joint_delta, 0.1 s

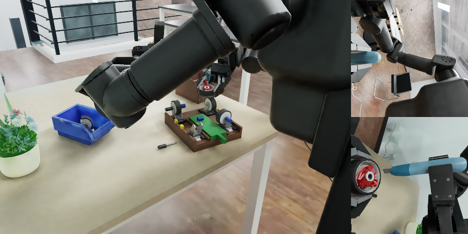R joints -16 -30 28 -103 -12 12 83, 329 -20 165, -32 88 -35, 94 34 0, 56. L joints -44 40 -61 -92 52 -16 -81, 312 8 280, -59 -81 1, -80 58 -18, 20. Camera -322 627 551, 69 -54 -47, -62 -79 0

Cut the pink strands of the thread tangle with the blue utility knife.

R500500500500500500500459 L503498499507497494499480
